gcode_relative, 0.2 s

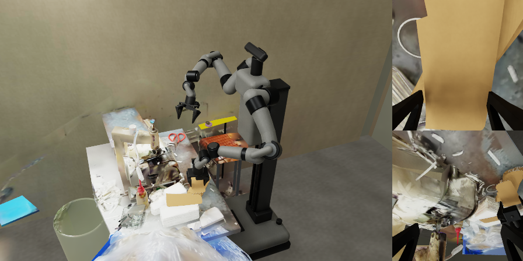R 329 -141 261, 35 32 -88, -69 72 -1, 89. L 370 181 54, 2 -2 -100, -98 18 -2, 67. Camera 812 1451 1320, -27 -78 -56, -95 32 0

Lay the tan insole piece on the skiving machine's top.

T1 G91 G1 X1.3 Y5.6 Z-2.1 A0.3 B-0.4 C0.4 S89.1
T2 G91 G1 X-2.0 Y-7.8 Z9.0 A0.0 B0.0 C0.0 S60.8
